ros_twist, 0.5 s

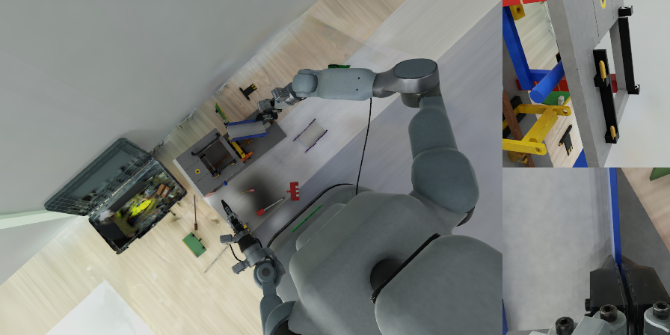R 482 -137 120, 19 62 -76, 91 -40 -10, 3. L 304 195 278, 93 -14 -34, 31 -20 93, 101. Camera 294 68 1283, 4 -4 -100, -68 -74 0

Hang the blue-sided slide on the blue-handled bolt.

right_twist: {linear: {x: -0.006, y: 0.047, z: -0.021}, angular: {x: 0.00, y: -0.12, z: 0.42}}
right_gripper: {position: 0.000}
left_twist: {linear: {x: 0.000, y: 0.000, z: 0.000}, angular: {x: 0.00, y: 0.00, z: 0.00}}
left_gripper: {position: 0.101}
